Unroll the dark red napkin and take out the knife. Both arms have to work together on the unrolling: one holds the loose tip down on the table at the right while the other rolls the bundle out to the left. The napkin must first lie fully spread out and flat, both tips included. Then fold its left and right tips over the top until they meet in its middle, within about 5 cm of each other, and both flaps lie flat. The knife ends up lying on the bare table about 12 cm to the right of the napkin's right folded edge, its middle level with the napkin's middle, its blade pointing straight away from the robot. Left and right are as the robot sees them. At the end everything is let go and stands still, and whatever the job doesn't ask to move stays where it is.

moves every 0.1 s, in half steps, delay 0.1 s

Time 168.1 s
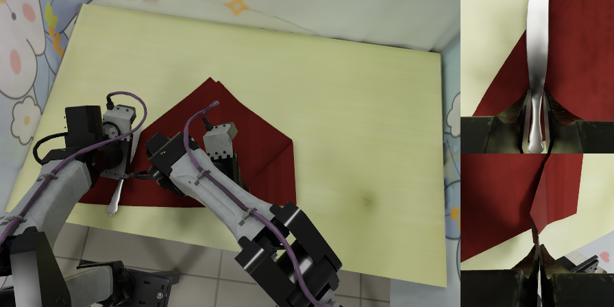C572 R512686289558578523581442491001 L440698308508591540598500479015

R471536489
R473536489
R481534488
R485532487500496496500
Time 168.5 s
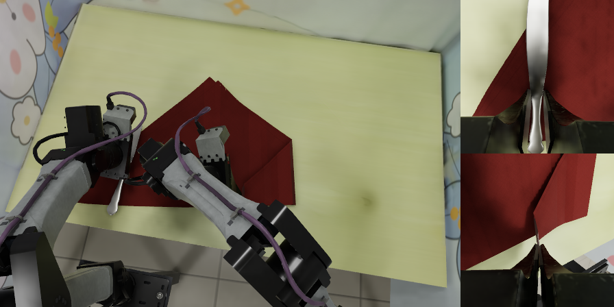C572 R508690289557578525582444490001 L440698308508591540598500479015

R484528486
R484530486
R484534486501496494500
R484534486501496494500
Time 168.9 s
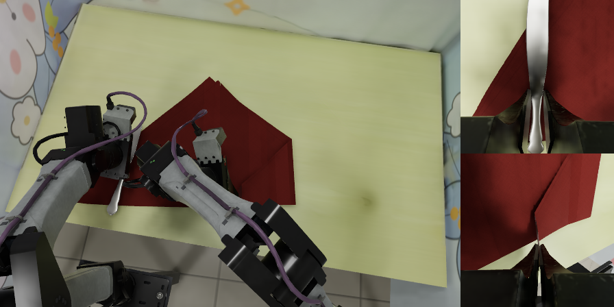C572 R507692290556578526582444490001 L440698308508591540598500479015

R488528485499496494500
R494522484499496494500
R498518484499496492500
R498516484497496492500
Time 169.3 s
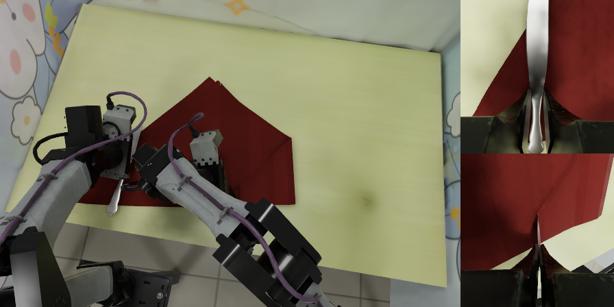C572 R505694290555578528583445490001 L440698308508591540598500479015

R500516484497498492500
R500516484497498492500
R502514484497498492500
R505510485495498492500
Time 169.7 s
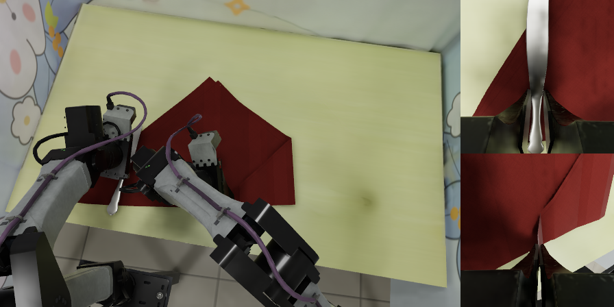C572 R504695289556578529583445490001 L440698308508591540598500479015

R509504487495498494500
R509502487493500495500
R509502487494500497500
R509502489494500497500
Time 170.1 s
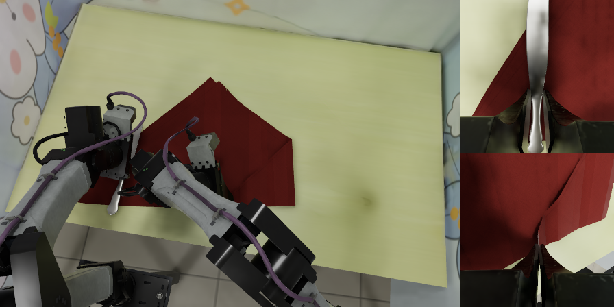C572 R504696289557577530582444490001 L441698308509591540598500479015

R509500489494500497500
R507500489494498497500
R505500491494498499500
R505500491
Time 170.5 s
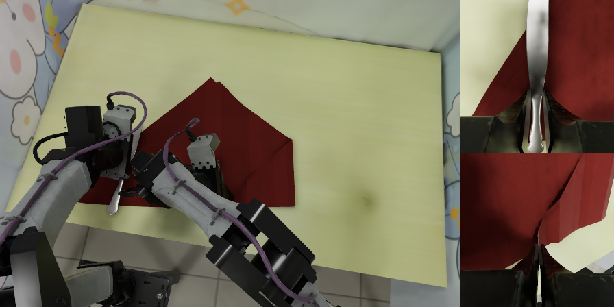C572 R504696289557576529581443490001 L441698308509591540598500479015

R503498492
R501498492
R501498494
R501498494
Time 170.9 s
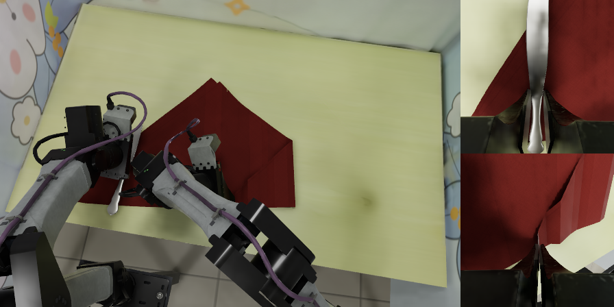C572 R505696289558576529581442490001 L441698308509591540598500479015

R501498494
R499498494
R499498494
R499498494
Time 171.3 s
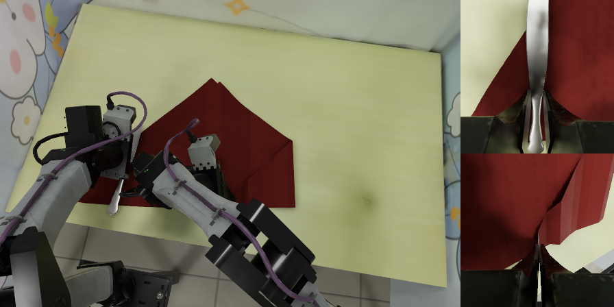C572 R505696289558576529581442491001 L441698308509591540598500479015

R500498496
R500498496
R500496496
R500496496
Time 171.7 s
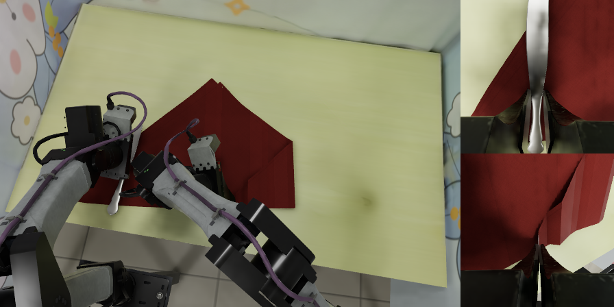C572 R505696288558576529581442492001 L441698308509591540598500479015

R500496498
R500496498
R500496498
R500496500
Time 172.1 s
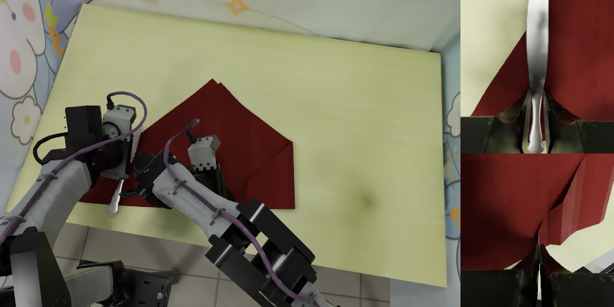C572 R505696288557577528581442492001 L441698308509591540598500479015

R500496500
R500496500
R500496502
R500496502
R498496502
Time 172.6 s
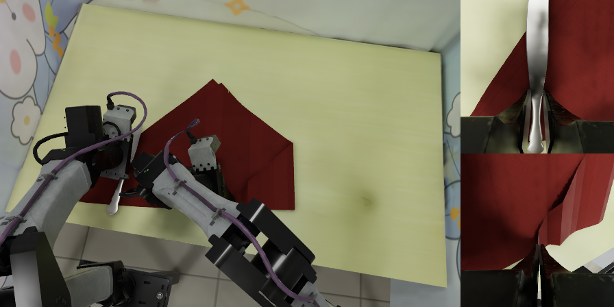C572 R505696288558577527581442492001 L441698308509591540598500479015

R498496502
R498496502
R498498502
R498498504
R498498504
R498498504
R494496503505500506514
R490492503507498507511
R478496502508498519508
R464502506509498529500
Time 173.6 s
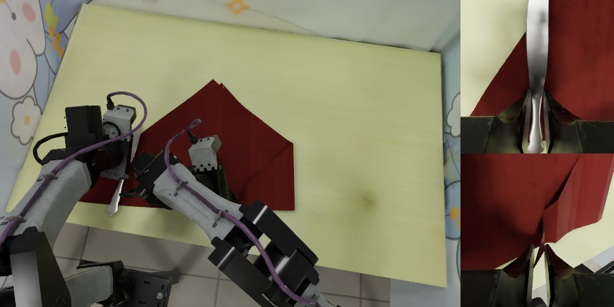C572 R505695287557578527582443492012 L441698308509591540598500479015

R451508511510498537500
R440512520512498543500
R452492523513496547500
R466472524511496551500
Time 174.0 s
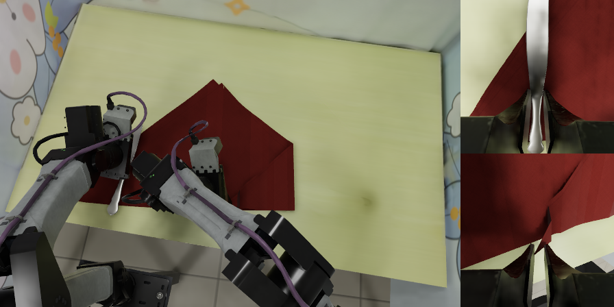C572 R501694285545585528589456490012 L441698308509591540598500479015

R503470530513496551500
R534478539513496549500
R546496541512496539500
R543516546512494539500
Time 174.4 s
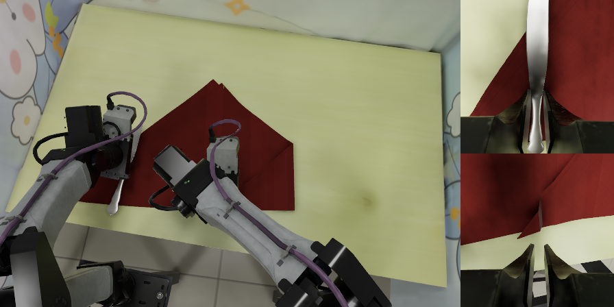C572 R506688283526592528596476487012 L441698308509591540598500479015

R535530549516490543500
R517540547516490535500
R491542551519490526500
R462536556520488518500
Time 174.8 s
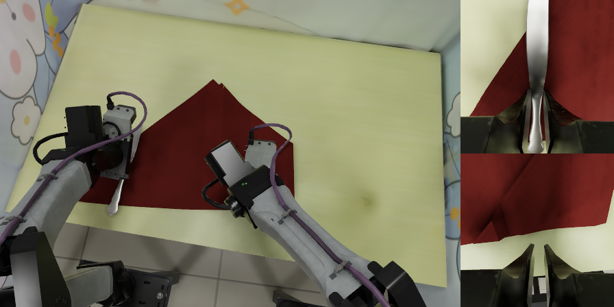C572 R517693283515595526598489484012 L441698308509591540598500479015

R461534550518490514500
R468530543515492509500
R476532537511492505500
R481510532510492503500
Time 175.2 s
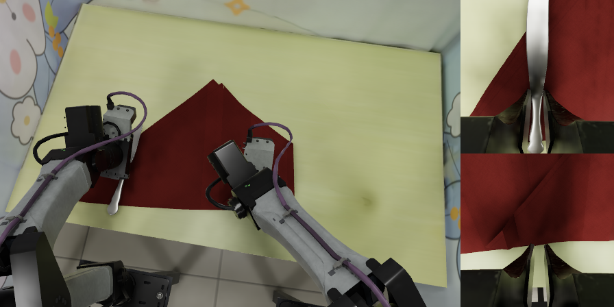C572 R515695286509595530599496485012 L441698308509591540598500479015

R483488530508492503500
R511480533508494503500
R538472538510494503500
R561466542513494505500
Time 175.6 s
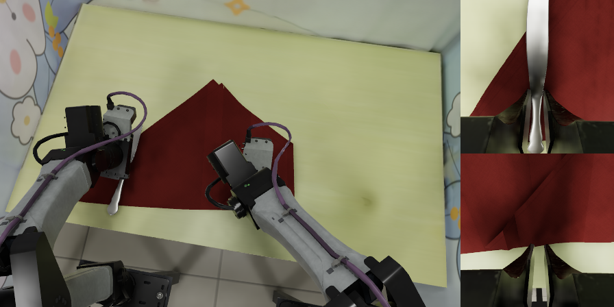C572 R515694286508595530599496487012 L441698308509591540598500479015

R579474542512494503500
R584494532508492501500
R577508526504490500500
R559510528506488499500
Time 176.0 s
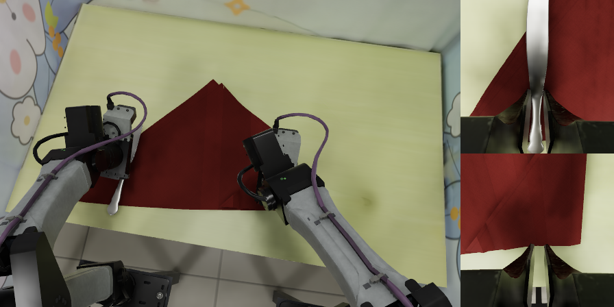C572 R528690289507595531599498484012 L441698308509591540598500479015

R544510534508488501500
R534512537510488501500
R528514539512490501500
R523514544514490503500
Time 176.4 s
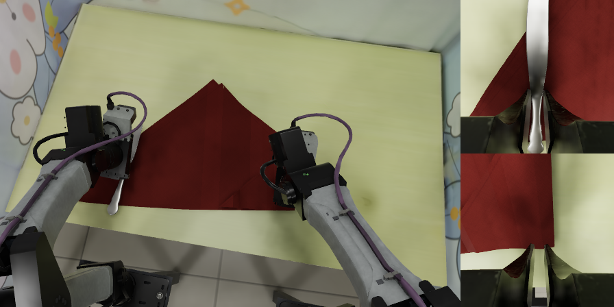C572 R536692288507596527599496485012 L441698308509591540598500479015

R515510545516492502500
R509514545516492502500
R502518544516494502500
R502522542516494500500
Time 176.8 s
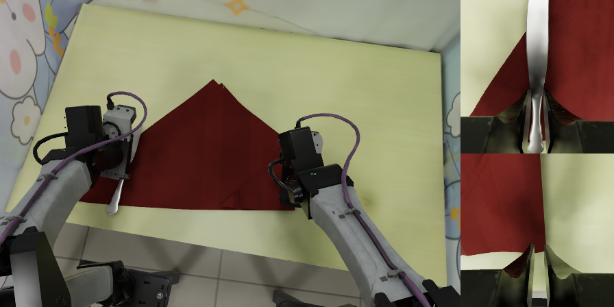C572 R539693288506596528599497487012 L441698308509591540598500479015

R502524542516496500500
R502524542514496501500
R502520542514496501500
R502518540512496501500
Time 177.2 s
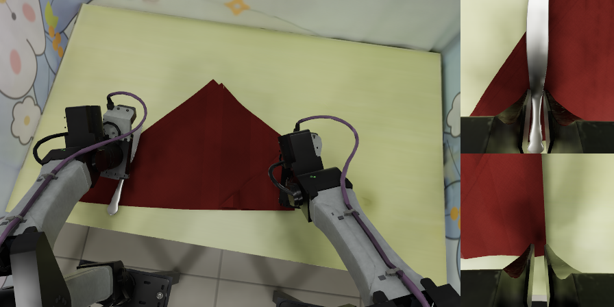C572 R539695288506596529599498488012 L441698308509591540598500479015

R502518538512498501500
R502518536510498501500
R504518536510498501500
R504516536510498499500
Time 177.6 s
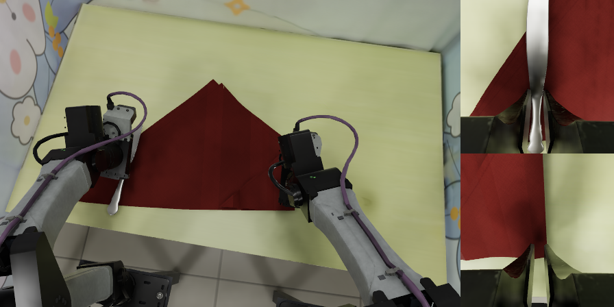C572 R539695289506595530599498488012 L441698308509591540598500479015

R501512534510498501500
R499506532512498501500
R499504530512498499500
R501504530512500499500
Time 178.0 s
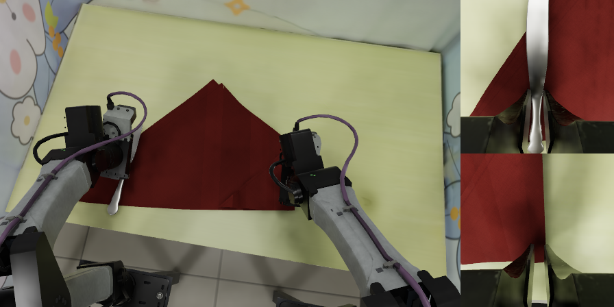C572 R539696289505596529599498489012 L441698308509591540598500479015

R501504530512500499500
R501504530512500499500
R501504530512502499500
R501504530512502499500
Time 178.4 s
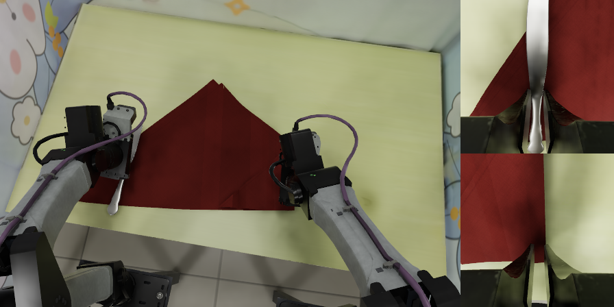C572 R539696289504596529599498490012 L441698308509591540598500479015

R501504530512502499500
R501504530512502499500
R501504530512502499500
R502488518512502499500 L500486500
R503472506512502499500 L498472500
R530448495512502499500 L522438504
R561426486512502499500 L545402511
R577414482512502499500 L570406521508500497490
R572422475506500499500 L581420530514494495490
